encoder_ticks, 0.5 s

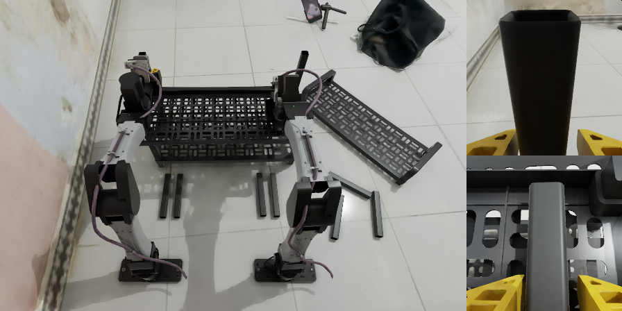R joints 3 102 99 -43 1 1, 489 -196 246, 70 2 -72, 3 -100 0, 31. L joints 3 107 87 15 2 0, 588 244 314, 99 2 -10, 2 -100 0, 35. Camera -117 -35 940, 51 -1 -86, 0 -100 2
2082,3203,3170,1560,2064,2059,31,2083,3268,3038,2213,2068,2044,35

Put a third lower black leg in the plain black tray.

2082,3203,3170,1560,2064,2059,30,2085,3264,3040,2209,2067,2044,21
